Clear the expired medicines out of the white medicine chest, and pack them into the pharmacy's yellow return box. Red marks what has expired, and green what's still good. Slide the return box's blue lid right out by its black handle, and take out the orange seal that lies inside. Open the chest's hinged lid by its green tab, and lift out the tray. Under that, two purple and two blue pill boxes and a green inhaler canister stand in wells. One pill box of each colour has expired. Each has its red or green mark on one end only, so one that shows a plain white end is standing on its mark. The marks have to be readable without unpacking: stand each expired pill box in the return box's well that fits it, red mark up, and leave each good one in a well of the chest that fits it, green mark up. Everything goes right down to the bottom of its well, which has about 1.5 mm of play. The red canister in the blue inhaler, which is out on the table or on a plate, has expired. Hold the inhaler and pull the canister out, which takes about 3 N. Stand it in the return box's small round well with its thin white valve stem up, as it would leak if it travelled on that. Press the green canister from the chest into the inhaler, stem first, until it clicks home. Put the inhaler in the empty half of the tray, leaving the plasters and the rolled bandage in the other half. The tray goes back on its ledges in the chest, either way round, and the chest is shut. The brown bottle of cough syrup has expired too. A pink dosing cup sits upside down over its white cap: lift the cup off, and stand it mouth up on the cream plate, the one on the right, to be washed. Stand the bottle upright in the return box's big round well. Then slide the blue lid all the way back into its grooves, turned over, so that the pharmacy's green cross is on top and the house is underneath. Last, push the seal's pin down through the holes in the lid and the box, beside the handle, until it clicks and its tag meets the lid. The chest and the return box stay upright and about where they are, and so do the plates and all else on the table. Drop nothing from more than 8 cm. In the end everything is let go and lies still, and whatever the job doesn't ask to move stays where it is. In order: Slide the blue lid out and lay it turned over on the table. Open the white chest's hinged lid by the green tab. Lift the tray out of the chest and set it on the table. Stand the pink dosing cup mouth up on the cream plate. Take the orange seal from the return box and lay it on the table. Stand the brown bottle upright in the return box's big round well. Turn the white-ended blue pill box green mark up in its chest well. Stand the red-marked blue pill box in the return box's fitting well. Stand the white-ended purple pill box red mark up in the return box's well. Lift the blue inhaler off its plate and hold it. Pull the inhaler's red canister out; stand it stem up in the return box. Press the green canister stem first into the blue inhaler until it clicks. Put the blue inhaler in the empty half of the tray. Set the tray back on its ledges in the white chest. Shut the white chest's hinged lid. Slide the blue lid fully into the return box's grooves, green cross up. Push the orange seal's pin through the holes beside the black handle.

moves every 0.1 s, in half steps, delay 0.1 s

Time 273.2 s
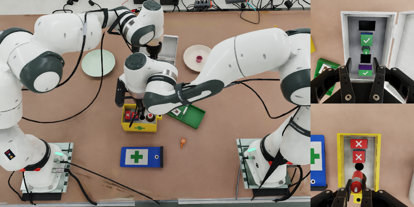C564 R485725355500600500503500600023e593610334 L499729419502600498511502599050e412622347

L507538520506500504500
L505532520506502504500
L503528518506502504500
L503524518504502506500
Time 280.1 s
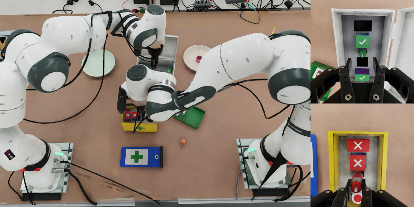C564 R484739355499600501503499600023e588615336 L500734422499600500511500599050e414625349

R496498502
R496498502
R496498502
hold
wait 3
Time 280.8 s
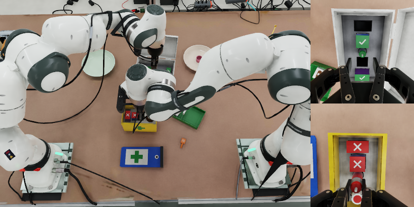C564 R483739355499600501503499600023e587615336 L500734422499600500511500599050e414625349

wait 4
R506500498500500498490
R508500498498500494490
R508500498
R504500500
hold
hold
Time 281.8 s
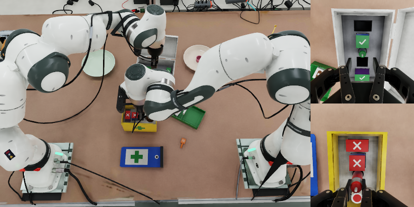C564 R484739355501600500503500600023e587615337 L500734422499600500511500599050e414625349

hold
hold
hold
hold
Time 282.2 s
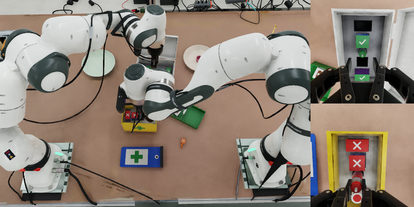C564 R484739355502600500503500600023e587615337 L500734422499600500511500599050e414625349

hold
R500506498
R500512498
R500516498
R500518500
R500516500
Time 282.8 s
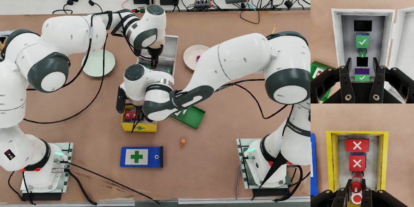C564 R484740355502600500503500600023e586616337 L500734422499600500511500599050e414625349

R500514498
R502514498
R502512498
R502512498
R502512498
R502512498
R502510498
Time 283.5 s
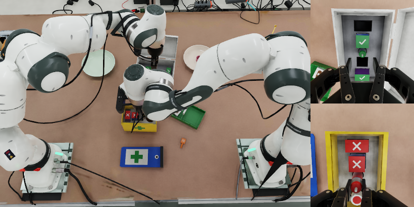C564 R484741355502600500503500600023e586616337 L500734422499600500511500599050e414625349

R502504498
hold
R502494498
R502492498
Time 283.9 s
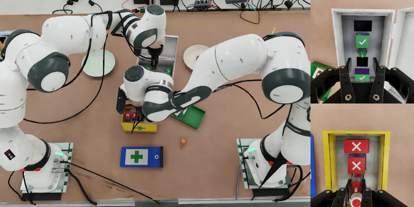C564 R484742355502600500503500600023e585617338 L500734422499600500511500599050e414625349

R502494498
R502494498
R502494498
R504494498
R504494498
R504494498
R502494498
R502496498
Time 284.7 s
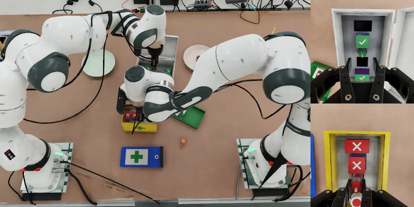C564 R484742355501600500503500600023e586616337 L500734422499600500511500599050e414625349

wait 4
R502510500
R504518500
R504520498
R504526498
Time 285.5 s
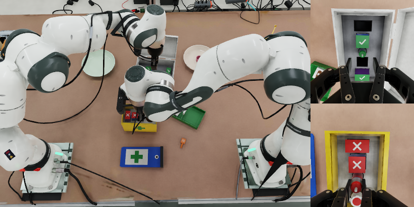C564 R484742355501600500503500600023e586616337 L500734422499600500511500599050e414625349

R502530500
R502534500
R502534500
R502536500
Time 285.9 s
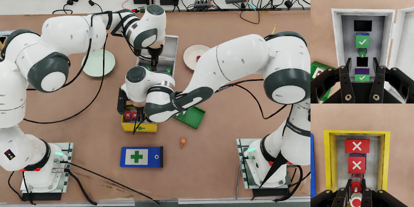C564 R484743355500600500503500600023e586616337 L500734422499600500511500599050e414625349

R502540500
R500538500
R500534500
R500528500
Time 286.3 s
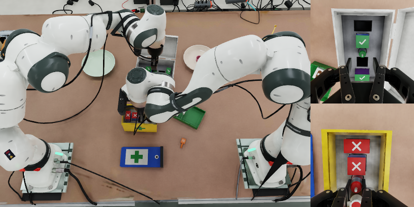C564 R484745355500600500503500600023e585617338 L500734422499600500511500599050e414625349

R500524500
R500522502
R500520502
R498516502
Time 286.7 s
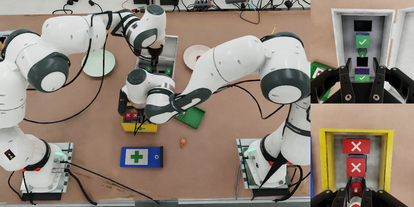C564 R485747354501600500503500600023e584618338 L500734422499600500511500599050e414625349

R498508502
R498502502
R496496504
R496496504
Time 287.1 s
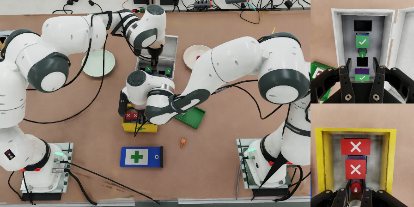C564 R485748354501600500503500600023e583618338 L500734422499600500511500599050e414625349

R496496504
R496496504
R496496504
R496496504
R496496504
R496496504
R496496502
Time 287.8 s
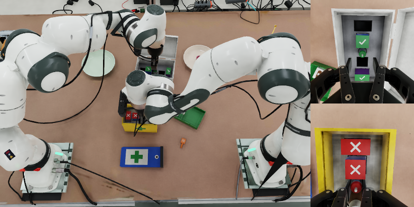C564 R485748355502600500503500600023e583618338 L500734422499600500511500599050e414625349

R498496502
hold
hold
R498498502502500502514 L500514500
R498498502502500502511 L500528500
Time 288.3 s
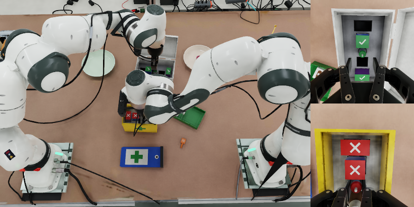C564 R485748355502600500503500600026e583618338 L500734422499600500511500599050e414626349

R498498502502500502511 L500540500
L502550502
L502550502
L502544502
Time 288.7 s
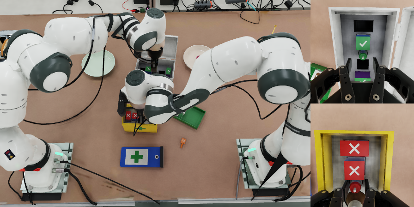C564 R484748355502600500503500600034e583618338 L500740422500600499512501599050e415627350

L502536504
L502522504
L500516504
R504502498 L500516504
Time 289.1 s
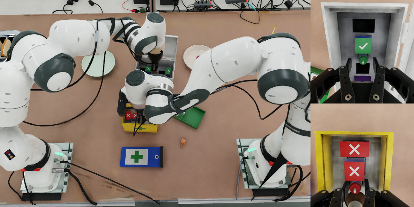C564 R484748355501600500503500600034e583618338 L500744422500600499511501599050e416629351

R506502498 L500518504
R506502498 L500522504
R506500498 L500522504
R504500498 L500518504
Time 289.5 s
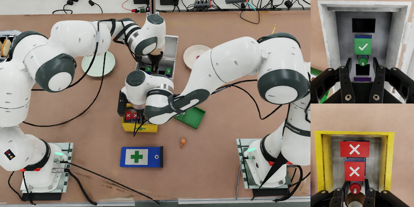C564 R484748355501600500503500600034e583618338 L500746422500600499511501599050e417630352

L500512504
L500506504
R502496500 L500504504
R502496500 L500502504
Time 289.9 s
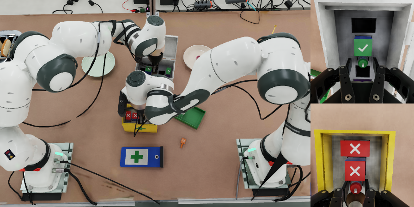C564 R484748355501600500503500600034e583618338 L500747422500600499511501599050e417630352

R502496500 L498502504
L498502504
L498502504
hold
hold
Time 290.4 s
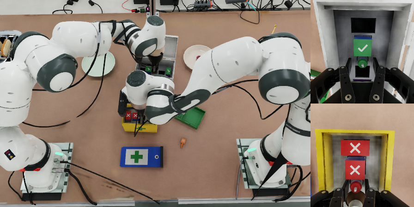C564 R484747355501600501503499600034e585617337 L500748422500600499511501599050e417631352

R502482500
R504464500
R504436498
R508416496
R508402494 L500500500502502500460
R507396488494500498500 L500500500502502500460
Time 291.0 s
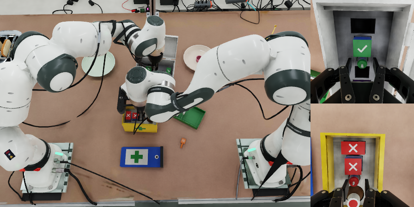C564 R484738357500600504503496600034e588614335 L500748422500600499511501599049e417631352

R505426486492498498500 L500500500502502500460
R507440486490496506521 L500500498500502500468
R513450489489496512521 L498500498500500500477
R530450493489494526520 L498500498500500500477
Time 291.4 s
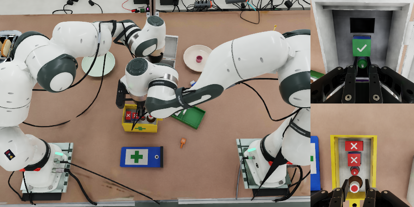C564 R485727356498600504504497600048e595609332 L500748422500600500512500599023e417631352

R544442496492492538507 L498500498500500500477
R562434499494492548500
R576428499498494552500
R582424502500494554500 L496484498
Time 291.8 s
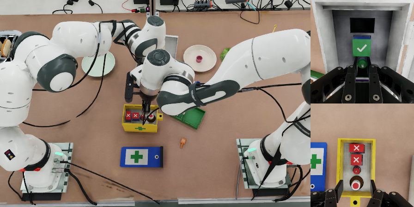C564 R489718357475597498502502600055e607603325 L501748422500600500512500599023e417630352

R584422504502494554500 L496468496
R580426510504494552500 L494450496
R571428517506496552500 L492432494
R559436523504496550500 L492404494
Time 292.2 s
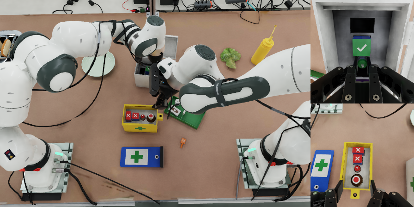C564 R500708359449586498500502600055e624598314 L501746422500600500512500599023e416629351

R547442526504496550500 L492384494
R531454521502496540500 L492392492
R523460531502496538500 L492390492
R516460539500496540500 L492392490
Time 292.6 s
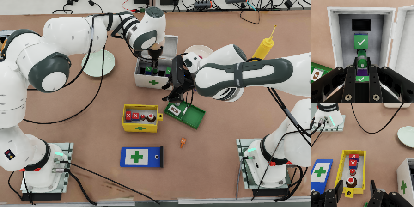C564 R509702365429571500500500600055e636598312 L500731423501600502512498599023e413624348

R510464538500494538500 L494408490
R508462550500494542500 L496418490496500500490
R505460560500494546500 L498428490494500496490
R500460554500494542500 L498442490494500496490
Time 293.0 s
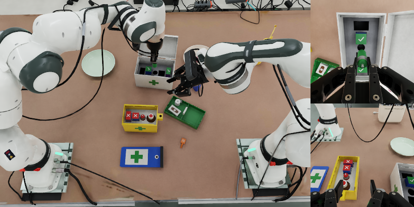C564 R513700372419559499499501600055e640598314 L500722423501600503512497599023e411621346

R501462568500496542500 L497452488494500490490
R499466578502498544500 L495460486493500484490
R496470586502500544500 L493466482493500480490
R496480598504500542500 L489468479493500472490
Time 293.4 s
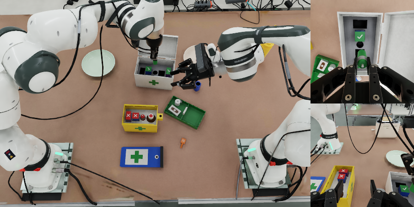C564 R517697381409542497498502600055e640598317 L500718424506600503511496599023e409619345

R493488608504500542500 L487468475494500466490
R491490618504502542500 L483466471494500462490
R488490628506504542500 L481464469494500462490
R488492636506504540500 L479462469496500460490
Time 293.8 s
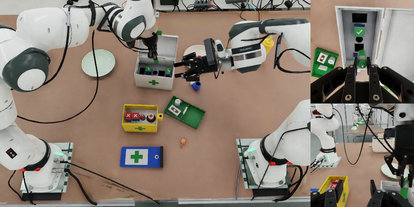C564 R521696394402521496497504600055e632599325 L500716423525597502509496600023e402614342

R486496630508504538500 L481464469496500462490
R481498621508504534500 L481462469496498458490
R475498613509504530500 L483460469496498452490
R458498588509502522500 L481456471498498448490
